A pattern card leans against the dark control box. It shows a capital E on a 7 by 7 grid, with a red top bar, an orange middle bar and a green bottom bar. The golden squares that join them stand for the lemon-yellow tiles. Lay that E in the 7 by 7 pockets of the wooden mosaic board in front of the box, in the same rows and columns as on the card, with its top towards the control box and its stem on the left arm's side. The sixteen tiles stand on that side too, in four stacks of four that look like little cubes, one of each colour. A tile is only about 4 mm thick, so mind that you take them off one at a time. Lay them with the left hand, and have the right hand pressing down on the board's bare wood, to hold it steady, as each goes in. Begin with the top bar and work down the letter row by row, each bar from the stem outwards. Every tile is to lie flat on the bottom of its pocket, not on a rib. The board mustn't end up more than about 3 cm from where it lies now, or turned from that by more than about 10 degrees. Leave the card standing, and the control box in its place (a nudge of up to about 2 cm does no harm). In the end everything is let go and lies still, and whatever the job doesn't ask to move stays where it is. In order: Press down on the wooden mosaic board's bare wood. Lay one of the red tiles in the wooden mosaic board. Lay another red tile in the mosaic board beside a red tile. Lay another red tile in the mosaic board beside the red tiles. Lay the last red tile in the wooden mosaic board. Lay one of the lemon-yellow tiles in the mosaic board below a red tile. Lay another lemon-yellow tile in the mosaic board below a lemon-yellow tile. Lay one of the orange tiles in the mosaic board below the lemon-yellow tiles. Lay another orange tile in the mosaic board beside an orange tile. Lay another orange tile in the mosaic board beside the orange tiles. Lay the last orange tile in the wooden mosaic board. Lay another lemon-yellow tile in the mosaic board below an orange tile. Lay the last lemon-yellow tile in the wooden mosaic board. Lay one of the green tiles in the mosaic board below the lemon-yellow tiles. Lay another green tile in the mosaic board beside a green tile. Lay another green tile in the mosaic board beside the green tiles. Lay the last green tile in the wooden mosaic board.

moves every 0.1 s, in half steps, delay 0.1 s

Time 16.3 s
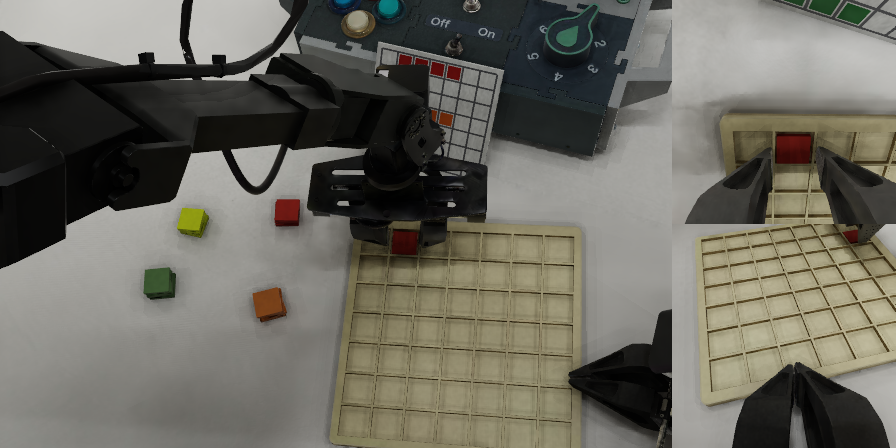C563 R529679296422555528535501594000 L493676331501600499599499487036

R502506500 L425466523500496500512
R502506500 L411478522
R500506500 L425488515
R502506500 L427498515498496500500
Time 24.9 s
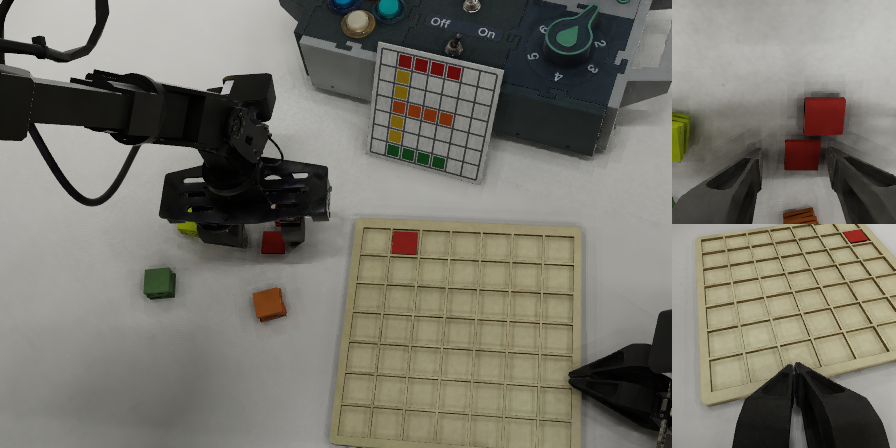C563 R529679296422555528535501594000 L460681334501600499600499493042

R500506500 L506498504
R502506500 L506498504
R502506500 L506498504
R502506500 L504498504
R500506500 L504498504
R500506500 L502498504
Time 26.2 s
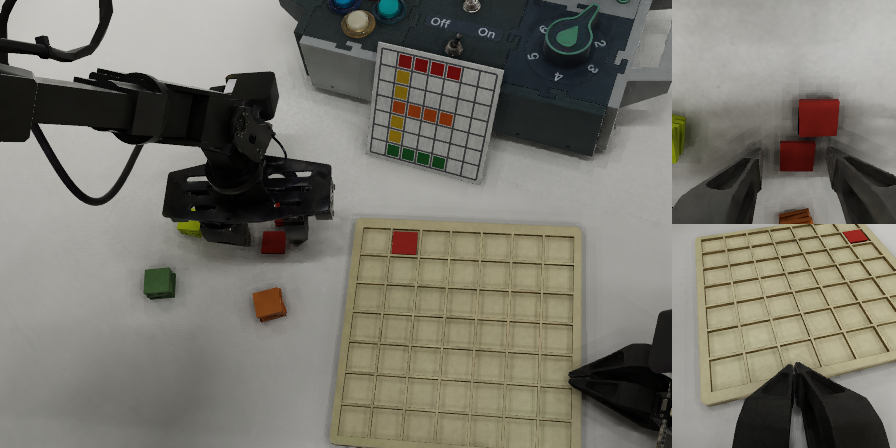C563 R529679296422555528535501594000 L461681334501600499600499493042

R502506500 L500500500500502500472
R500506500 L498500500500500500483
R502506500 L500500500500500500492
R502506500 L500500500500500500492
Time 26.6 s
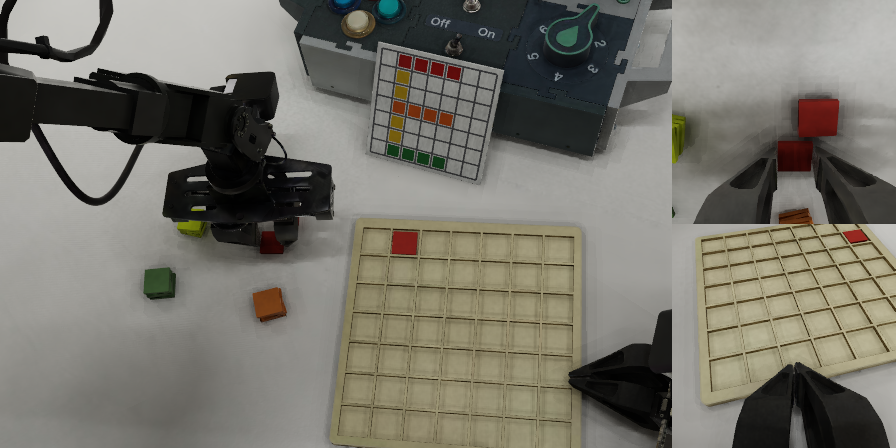C563 R529679296422555528535501594000 L461681334501600499600499493022

R502506500 L500500500500502500492
R502506500 L500492500
R500506500 L500482500
R500506500 L518458499
R502506500 L536438500
R502506500 L532450500
R502506500 L516474501
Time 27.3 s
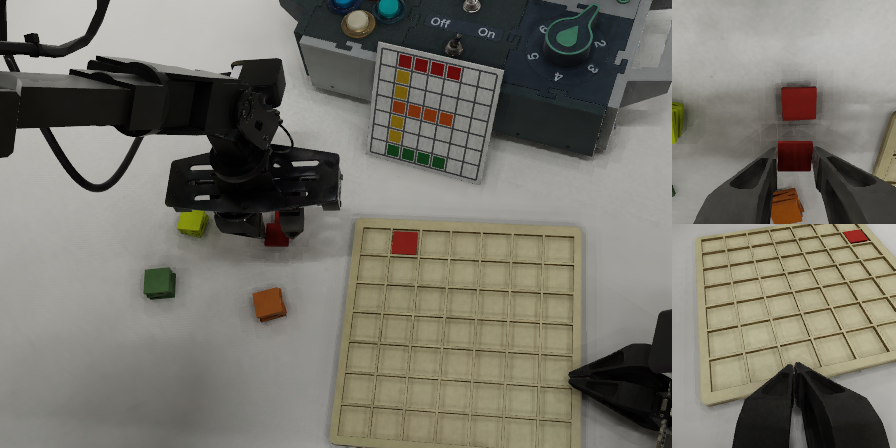C563 R529679296422555528535501594000 L465673333501600499600499491022

R500506500 L502490504
R500506500 L498494504
R502506500 L498494504
R502506500 L498494504
R502506500 L498494504
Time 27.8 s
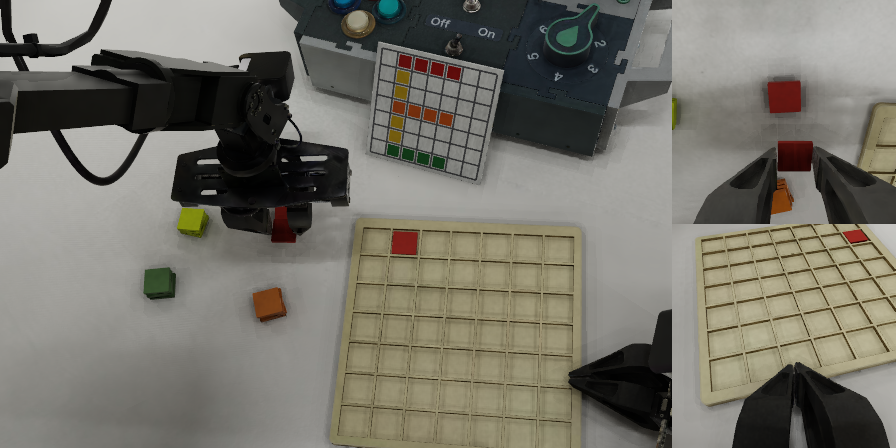C563 R529679296422555528535501594000 L465673334501600499600499492022

R502506500 L498498502
R500506500 L500500502
R500506500
R502506500
R502506500 L528496498
R502506500 L558490494500502500490
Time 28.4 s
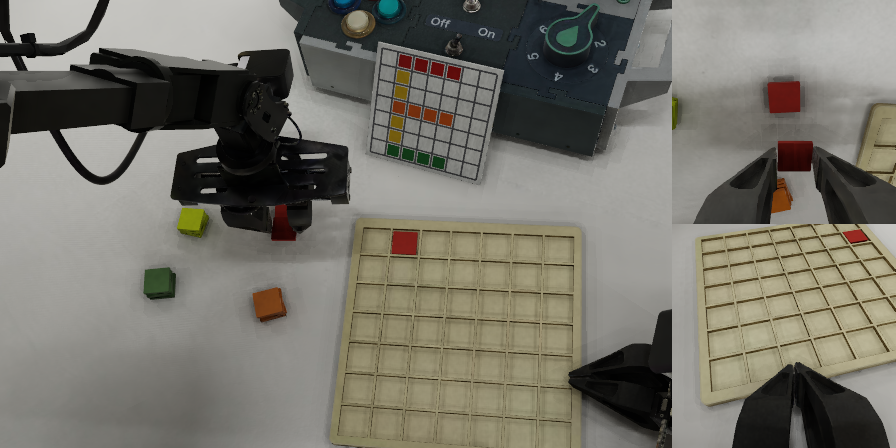C563 R529679296422555528535501594000 L466672334501600500600499493022

R500506500 L581496488500506500490
R500506500 L589502486498508500490
R502506500 L579510487498508500490
R500506500 L577514487498506502490
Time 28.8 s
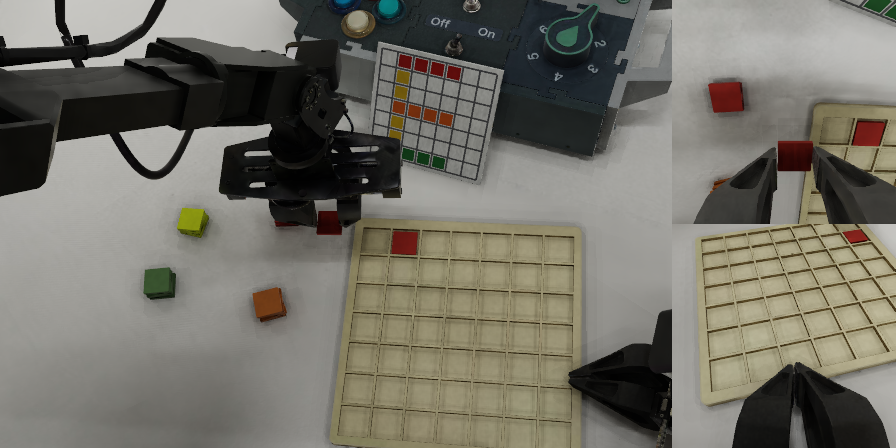C563 R529679296422555528535501594000 L480670333502600500600498491022

R500506500 L579520485
R502506500 L575520485498506502490
R502506500 L551516488498506502490
R500506500 L539518491
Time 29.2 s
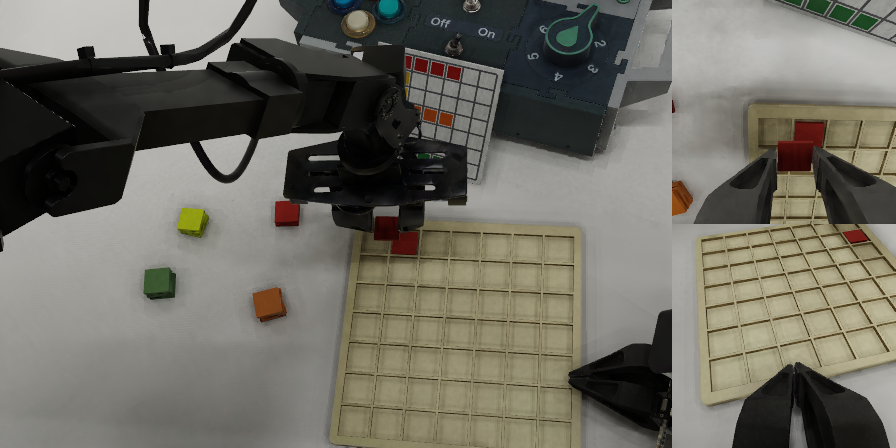C563 R529679296422555528535501594000 L492672332501600500599499489022

R500506500 L534520492498504500490
R502506500 L536520492
R502506500 L533516490
R500506500 L527514490
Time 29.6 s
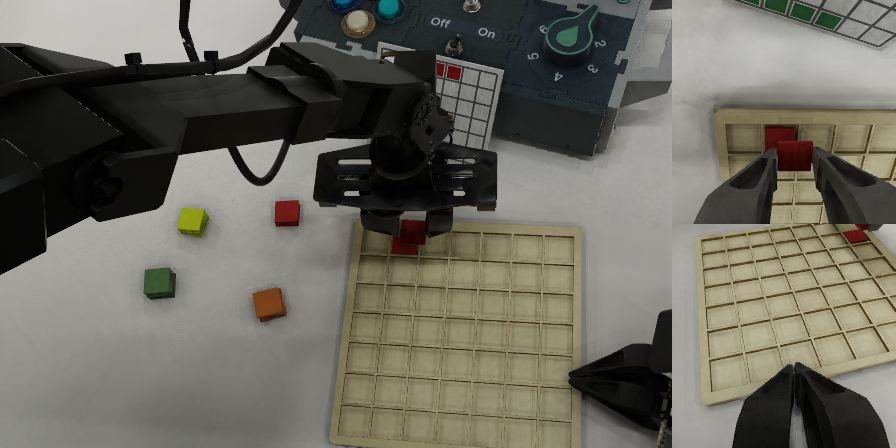C563 R529679296422555528535501594000 L497674331502600500599498488022

R500506500 L523514490
R502506500 L518518493
R500506500 L512520495
R500506500 L508522497
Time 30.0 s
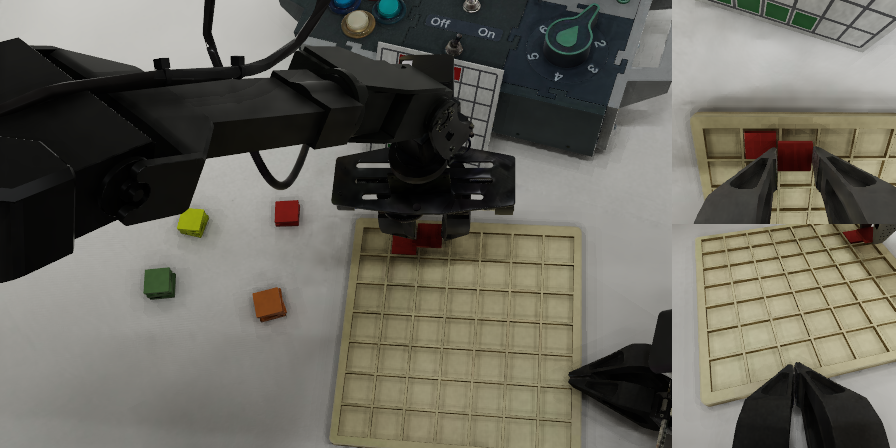C563 R529679296422555528535501594000 L500676331502600500599498488022

R502506500 L508520499
R502506500 L508514497
R500506500 L506510496
R502506500 L504508496
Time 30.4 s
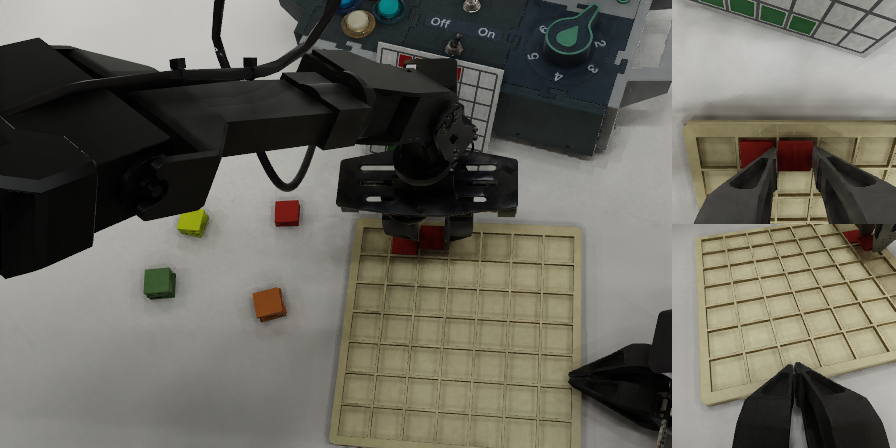C563 R529679296422555528535501594000 L500678332501600500599499488022

R502506500 L504508494
R500506500 L504508494
R500506500 L504508494
R502506500 L504504496
R502506500 L504502496
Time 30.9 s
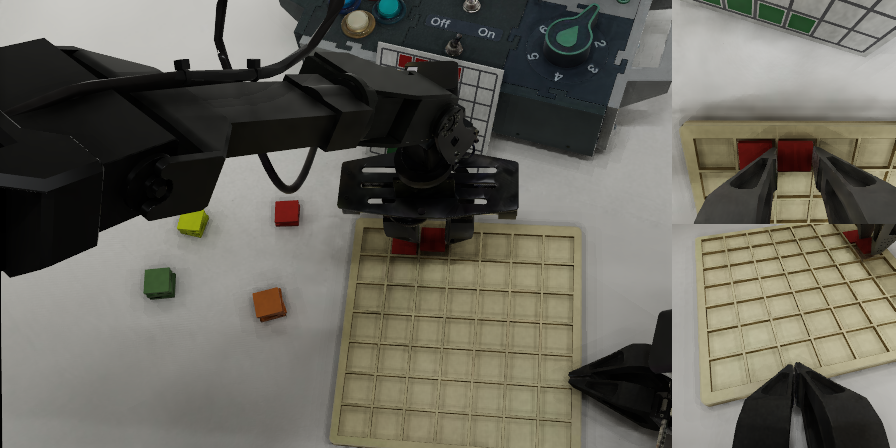C563 R529679296422555528535501594000 L500678331501600499599499487022

R500506500
R502506500
R502506500
R500506500
R502506500
R502506500 L500500502500502500514
R500506500 L498500500500502502506
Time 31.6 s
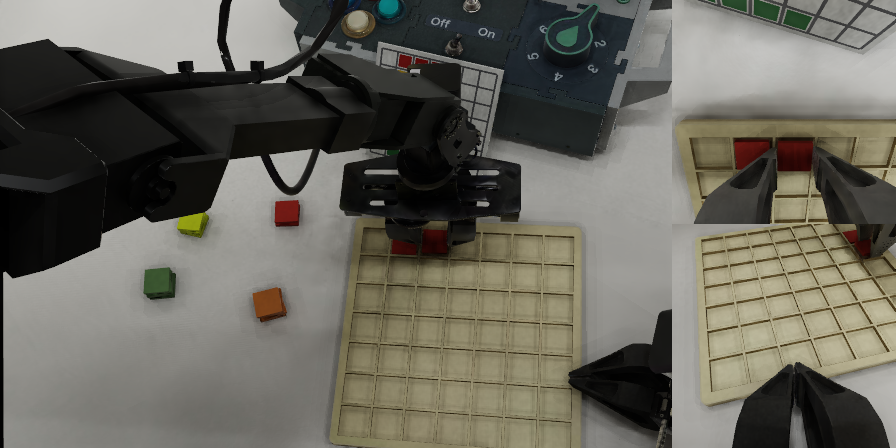C563 R529679296422555528535501594000 L501679331501600499599499487025

R500506500
R502506500
R502506500
R502506500
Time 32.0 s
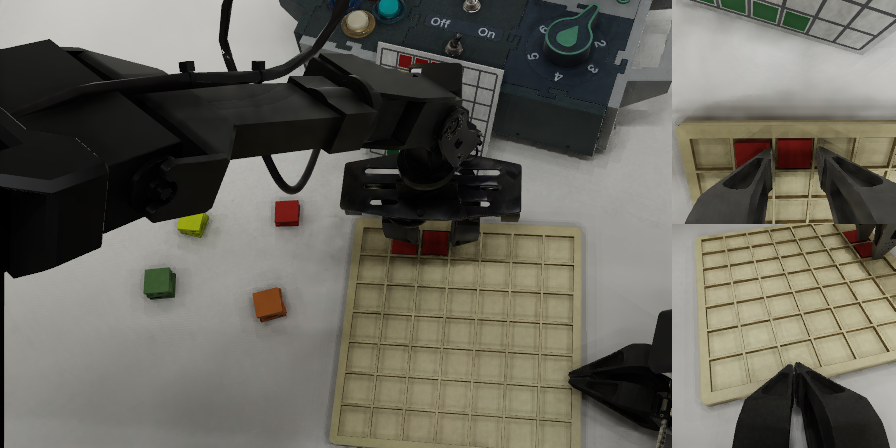C563 R529679296422555528535501594000 L501679331501600499599499486028

R502506500
R500506500 L500490500
R502506500 L500480500
R502506500 L474470508500496498520
R500506500 L449460520502494498520
R500506500 L445466518502492498512
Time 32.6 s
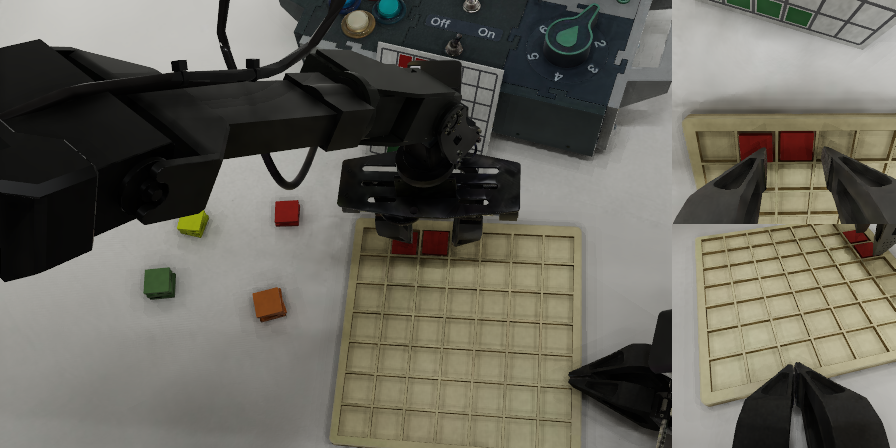C563 R529679296422555528535501594000 L498675331501600499599499487046

R502506500 L429476519500492500500
R502506500 L421484517498494500500
R502506500 L411486520500492500500
R502506500 L407494522500490500500
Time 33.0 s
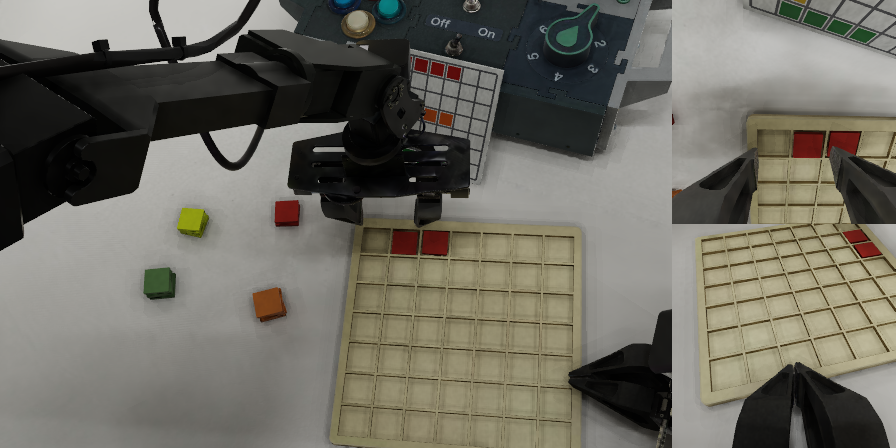C563 R529679296422555528535501594000 L486672335501600499600499490047

R500506500 L409502520500490500500
R500506500 L415506516500492500500
R502506500 L439504510
R502506500 L448508508
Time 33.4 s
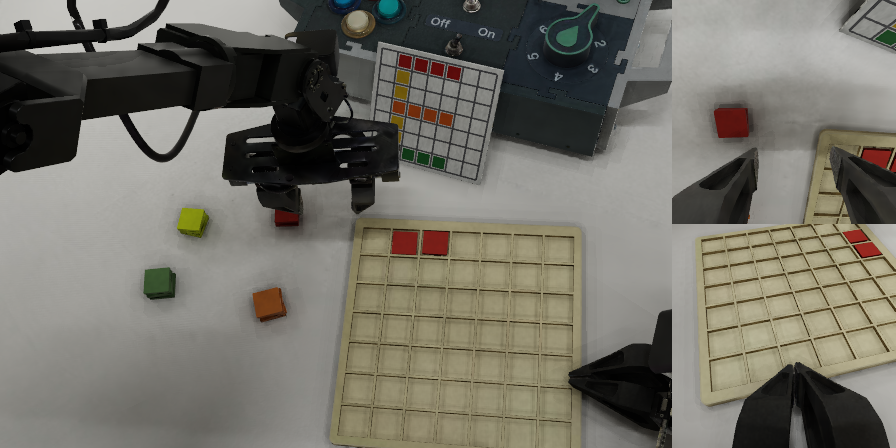C563 R529679296422555528535501594000 L473673339501600499600499495047

R500506500 L454512505500496500500
R500506500 L456514505500494500500
R502506500 L458516503498494500500
R502506500 L464516500
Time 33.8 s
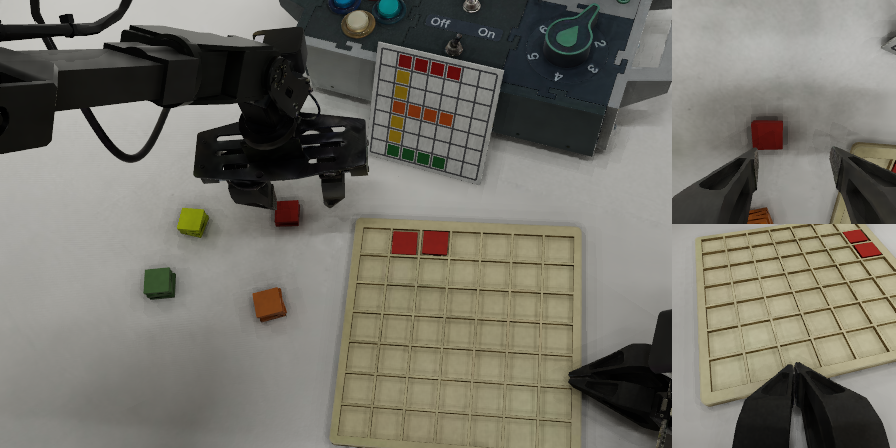C563 R529679296422555528535501594000 L468674341501600501600499496047

R500506500 L470516496
R500506500 L478514494
R502506500 L483518493
R502506500 L487520493
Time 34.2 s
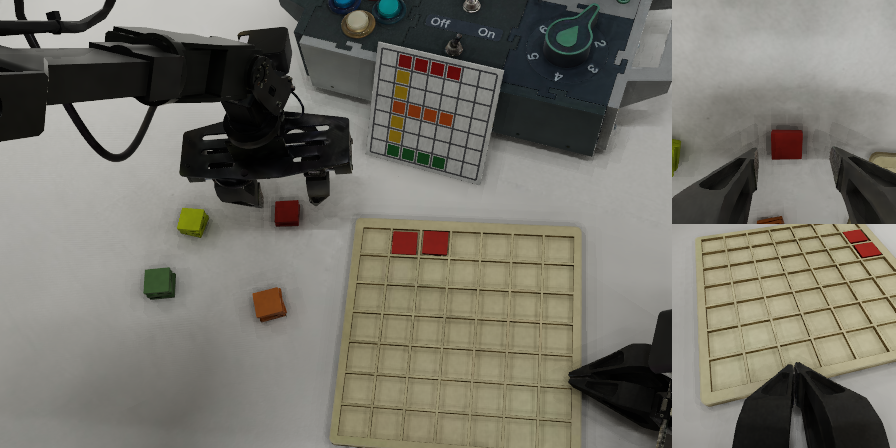C563 R529679296422555528535501594000 L465676342501600501600499497047

R500506500 L490522495
R500506500 L492522497
R502506500 L492514499
R502506500 L492508503
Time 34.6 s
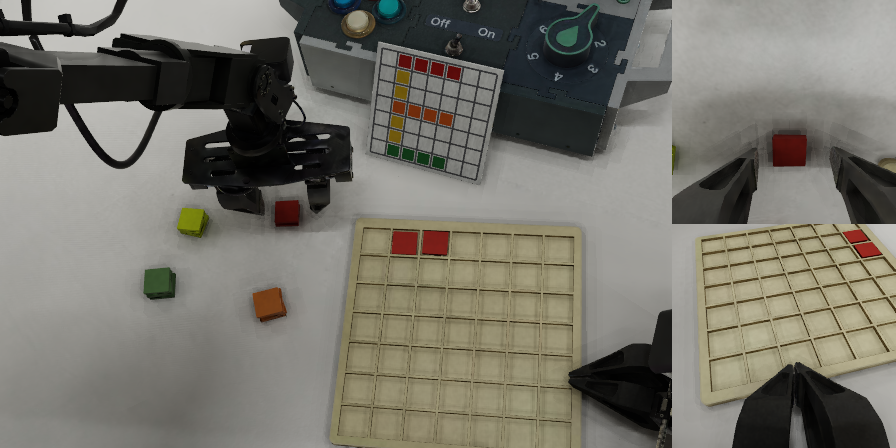C563 R529679296422555528535501594000 L465679342500600500600500497047

R502506500 L492504503
R500506500 L492504503
R500506500 L494502502
R502506500 L492502503
R502506500 L494502502
R502506500 L496502500
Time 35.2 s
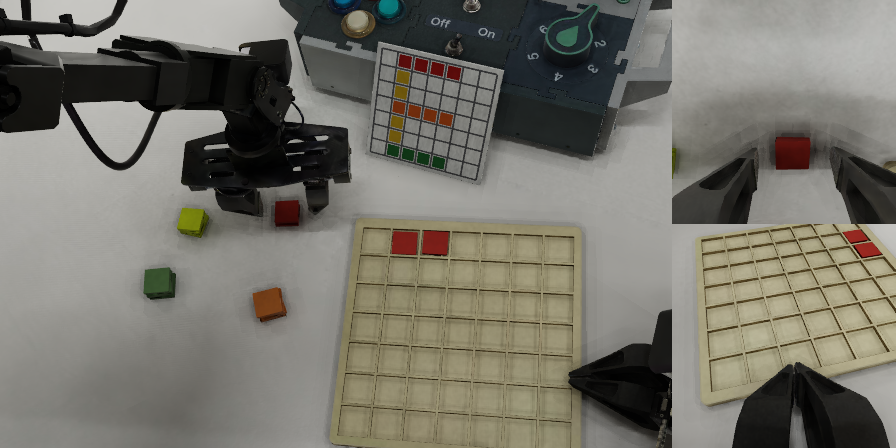C563 R529679296422555528535501594000 L464679342501600499600499497047

R500506500
R500506500
R502506500
R502506500 L500500498500498500467
R502506500 L500500498500498500467
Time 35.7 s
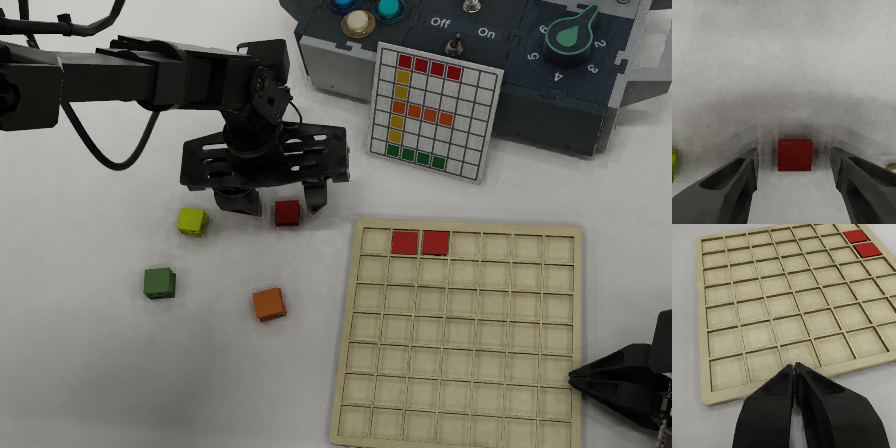C563 R529679296422555528535501594000 L464679342501600500600499497036

R500506500 L500500498500498500479
R500506500 L500500498500500500493
R502506500 L500500498500500500493
R500506500 L500500500500498500493
R502506500 L500490498
R502506500 L500482498
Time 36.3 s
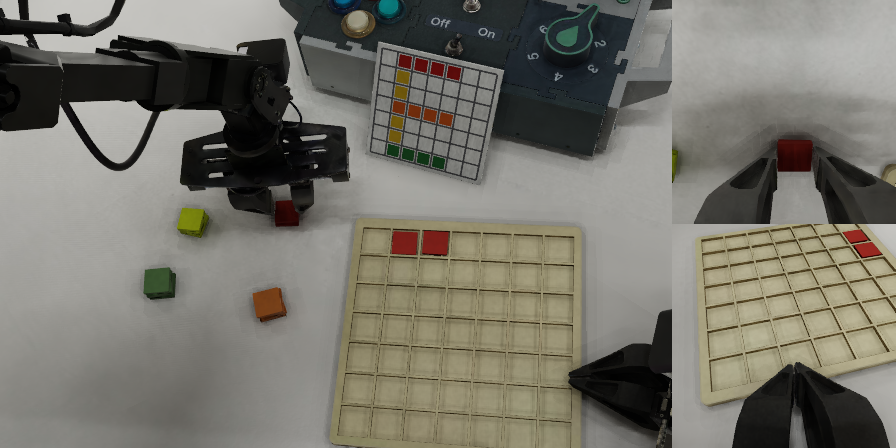C563 R529679296422555528535501594000 L464679342501600500600499498022

R500506500 L500448500
R500506500 L500416500
R502506500 L500432502
R502506500 L500464502
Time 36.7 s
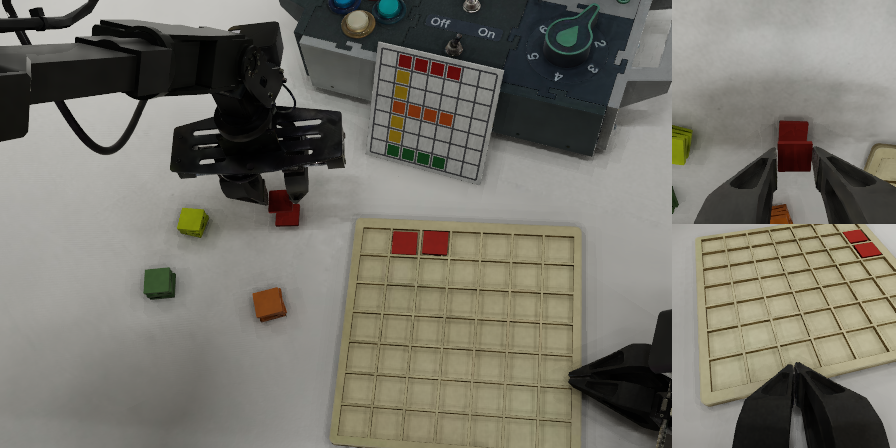C563 R529679296422555528535501594000 L464670342501600499600499498022

R500506500 L502488502
R500506500 L502492502
R502506500 L502492504
R502506500 L502492504
R500506500 L502494504
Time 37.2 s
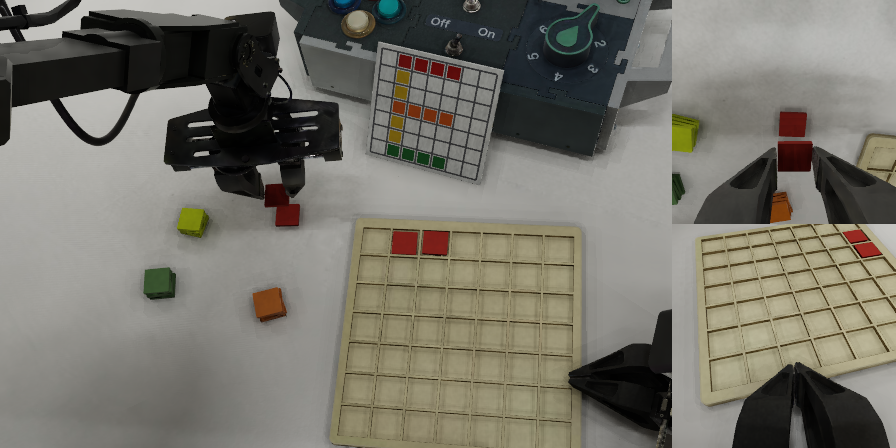C563 R529679296422555528535501594000 L464669342501600499600499498022

R500506500 L502496502
R502506500
R502506500
R500506500
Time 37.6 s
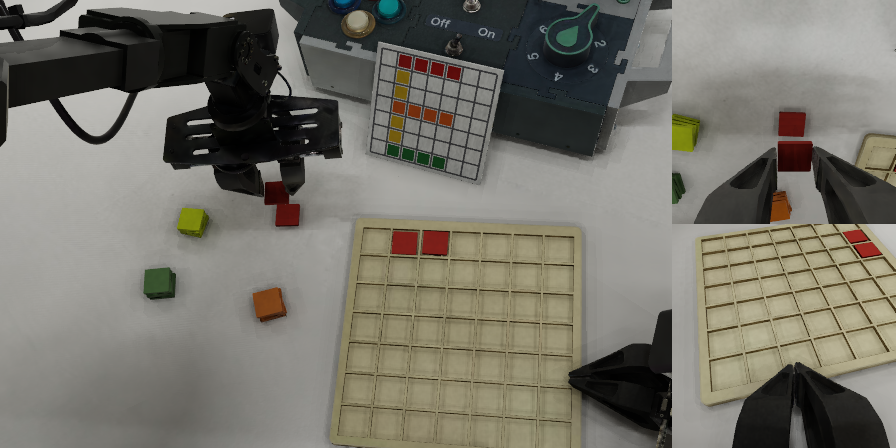C563 R529679296422555528535501594000 L464669342501600499600499498022

R502506500
R502506500 L528500494500504500490
R502506500 L555500486500506500490
R500506500 L579504479500508500490
R502506500 L587510476500510500490
R502506500 L575514477498508500490
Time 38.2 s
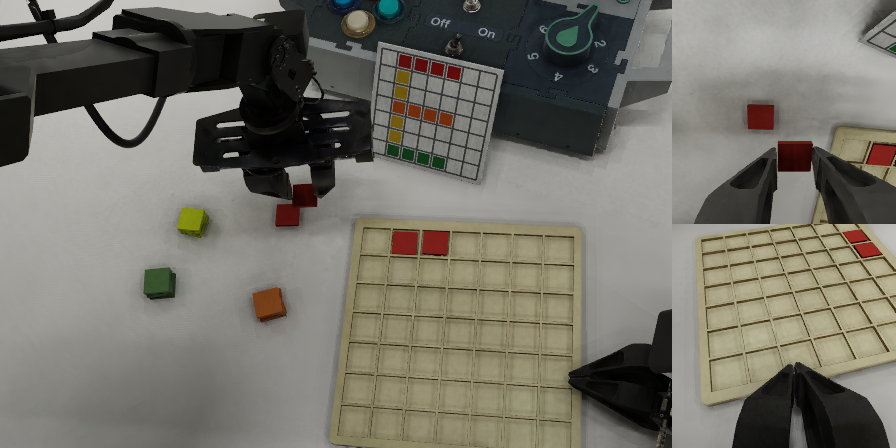C563 R529679296422555528535501594000 L475668339501600500600499496022

R502506500 L575516479498508500490
R502506500 L577520477498508500490
R500506500 L581522476498508502490
R502506500 L582524474498508502490
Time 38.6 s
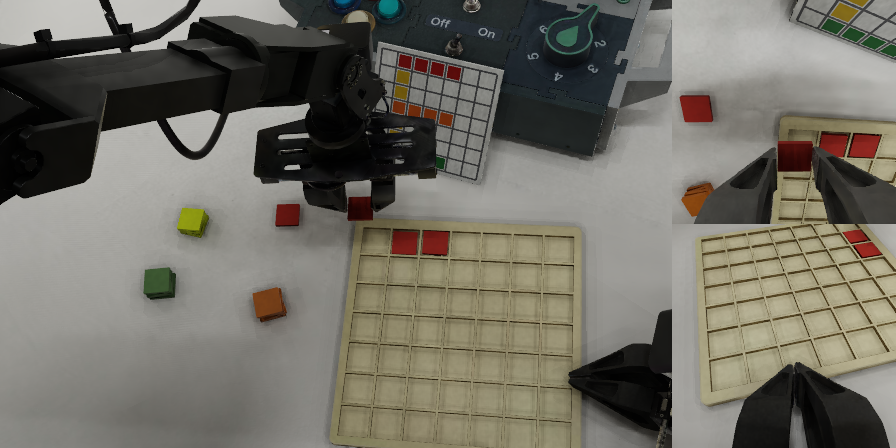C563 R529679296422555528535501594000 L488670335502600500600498493022

R502506500 L580524474498508502490
R502506500 L571522477500508500490
R500506500 L547518485
R502506500 L537518487
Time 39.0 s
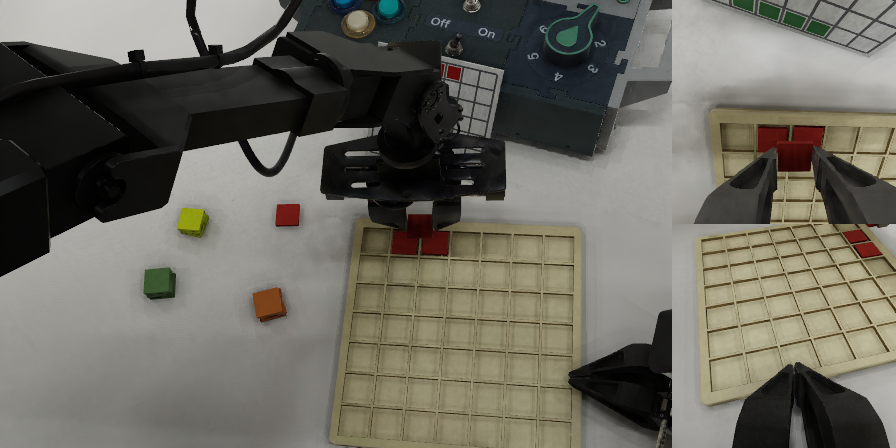C563 R529679296422555528535501594000 L499673331501600499599498489022

R502506500 L534518492500504502490
R500506500 L535518490
R500506500 L531516490
R500506500 L525514490500506500490
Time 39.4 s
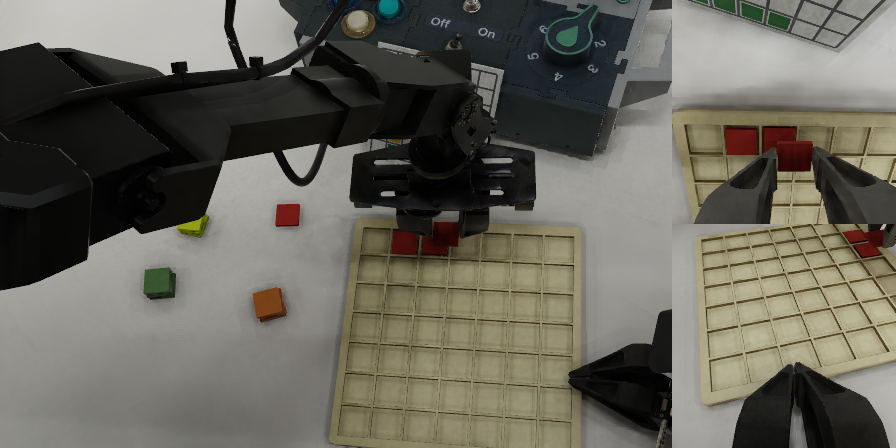C563 R529679296422555528535501594000 L505675330501600499599499489022

R502506500 L520512493
R502506500 L516516495
R500506500 L512520499
R500506500 L510522501
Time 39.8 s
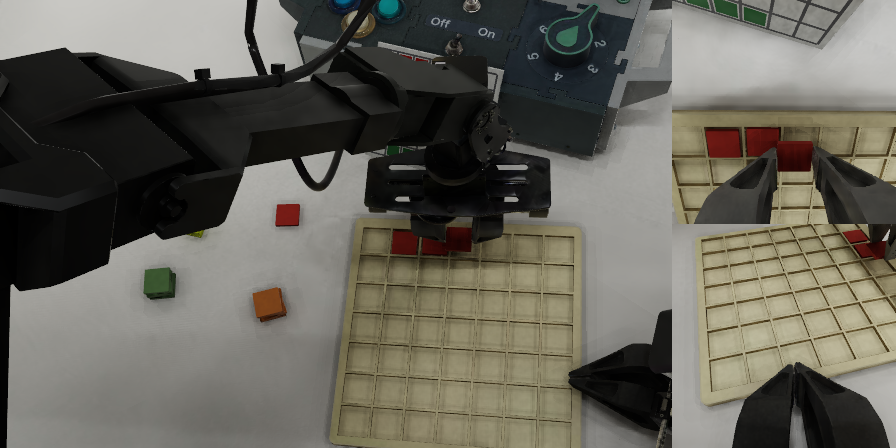C563 R529679296422555528535501594000 L507676330501600499599499487022

R502506500 L508520501
R502506500 L508514499
R502506500 L506510500
R502506500 L504508498
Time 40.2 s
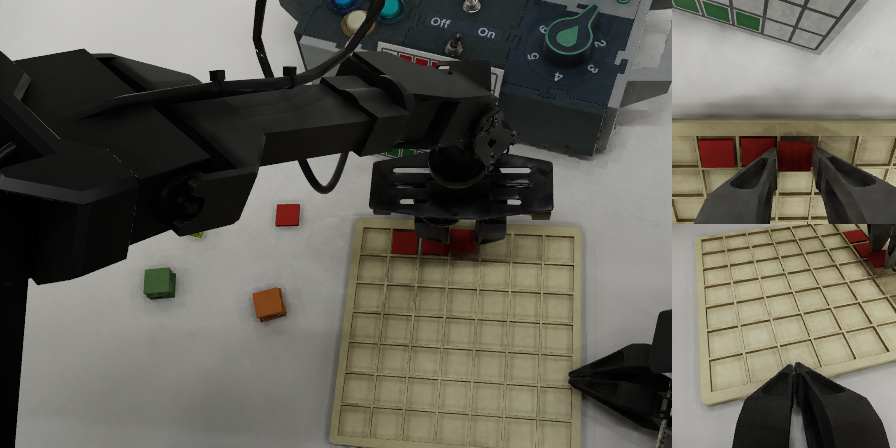C563 R529679296422555528535501594000 L507678330501600499599499487022

R500506500 L504506498
R502506500 L504506498
R500506500 L504506498
R500506500 L504504498
R502506500 L504504498
R502506500
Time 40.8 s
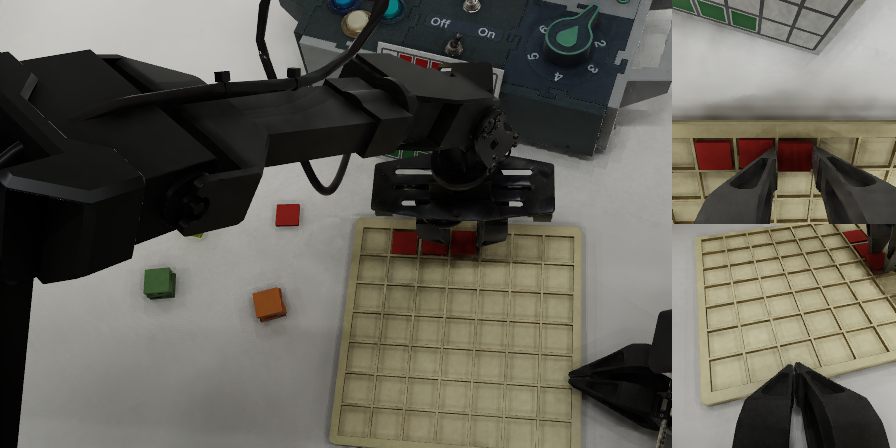C563 R529679296422555528535501594000 L507678330501600499599499487022

R502506500
R502506500
R500506500
R502506500 L502500500500500500514
R502506500 L500500498500500502506
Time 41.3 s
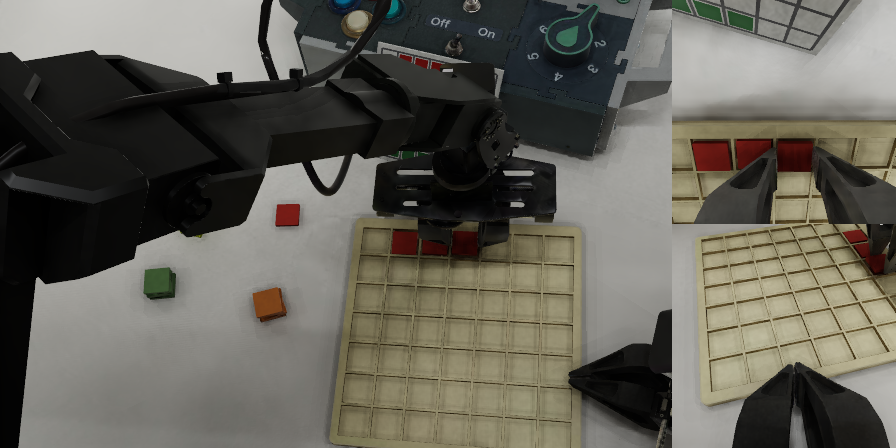C563 R529679296422555528535501594000 L508679330501600499599499487025

R500506500
R500506500
R502506500
R502506500
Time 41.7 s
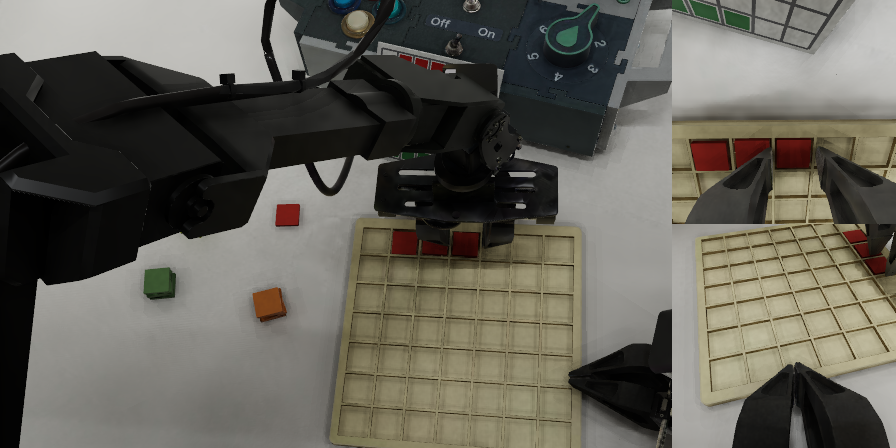C563 R529679296422555528535501594000 L508679330501600499599499486028

R500506500
R502506500 L500490500
R502506500 L500480500
R502506500 L474470508500498498520
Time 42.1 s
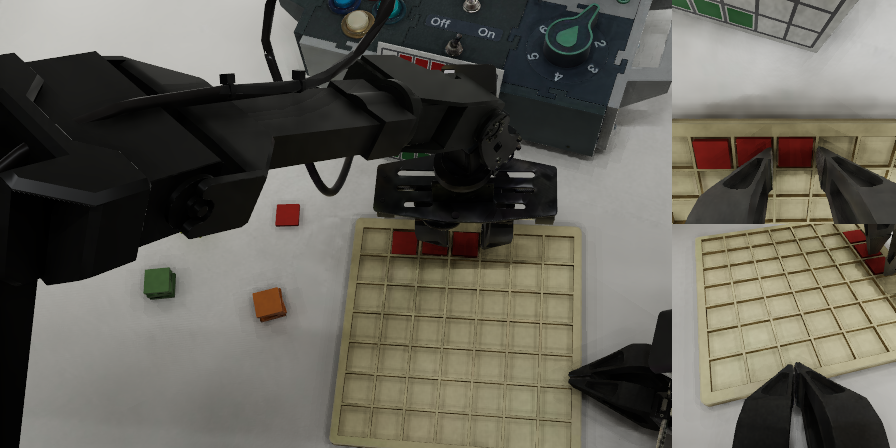C563 R529679296422555528535501594000 L507678329500600498599500487028

R500506500 L451458517502496498520
R500506500 L451466517502496498512
R502506500 L437478518
R502506500 L427484515500496500500
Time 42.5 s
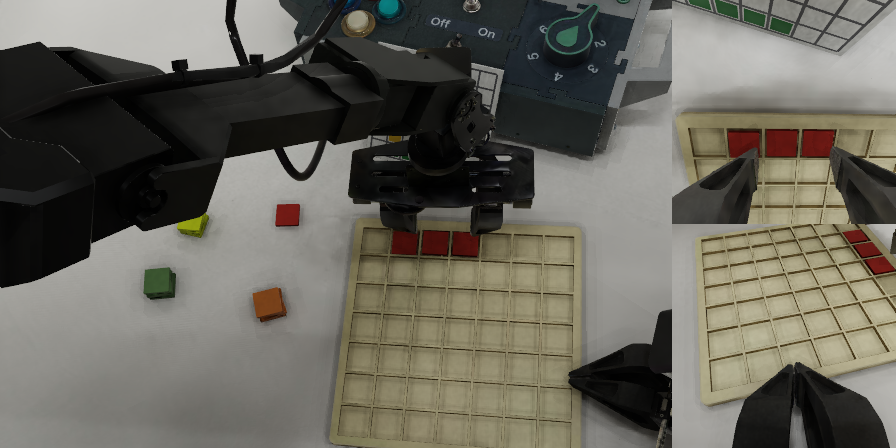C563 R529679296422555528535501594000 L501674332501600499599499488047

R502506500 L423484517
R500506500 L415490520500494498500
R502506500 L415494518
R502506500 L413498518500494500500
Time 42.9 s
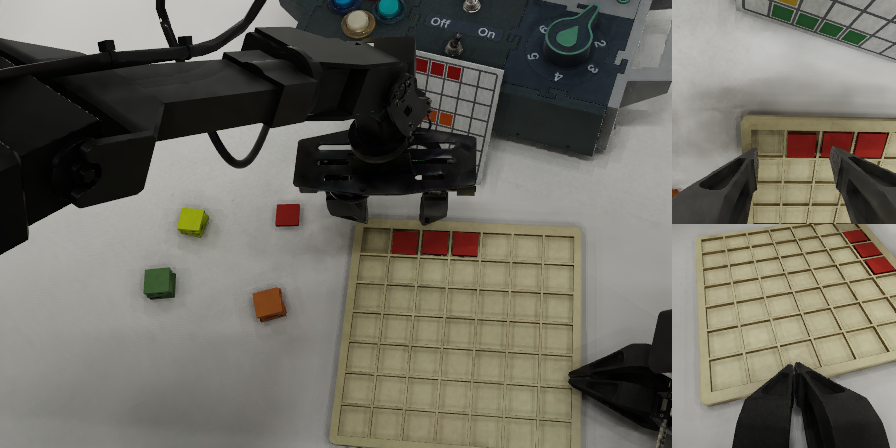C563 R529679296422555528535501594000 L488672335501600499599499489047

R502506500 L411504518500494500500
R502506500 L413510518
R502506500 L419510516500496500500
R502506500 L446506508
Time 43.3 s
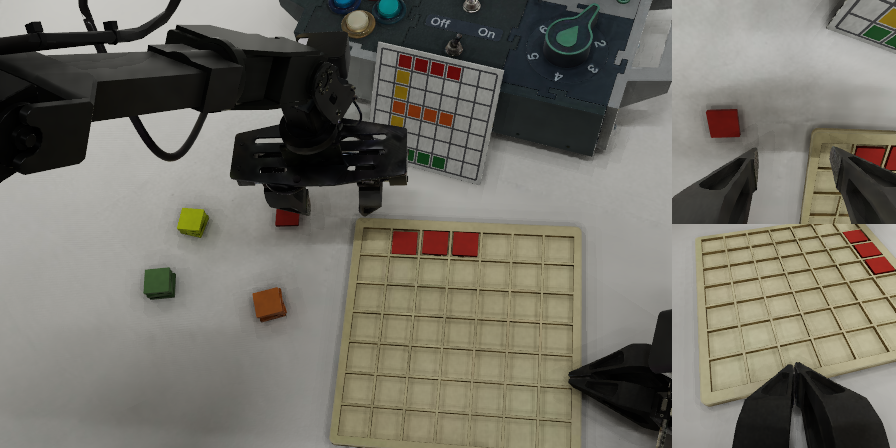C563 R529679296422555528535501594000 L474674339501600499600499492047

R500506500 L458508505500496500500
R502506500 L462512503
R500506500 L460516505
R502506500 L460518501498496500500
